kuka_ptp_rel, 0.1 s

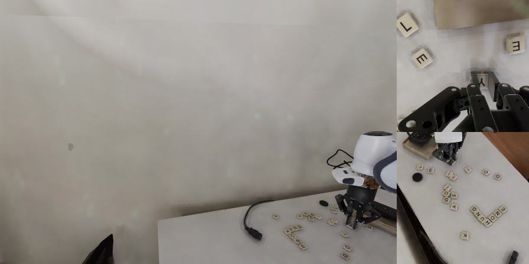R joints -44 47 12 -126 -48 169 -87, 441 -202 14, 0 1 -100, -99 -16 0, 18. Camera 113 523 545, 89 -34 -30, -36 -93 0

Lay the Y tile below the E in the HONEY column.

PTP_REL {A1 -0.31, A2 -1.51, A3 0.50, A4 -1.23, A5 0.64, A6 -0.35, A7 0.37}
GRIP(0.0)
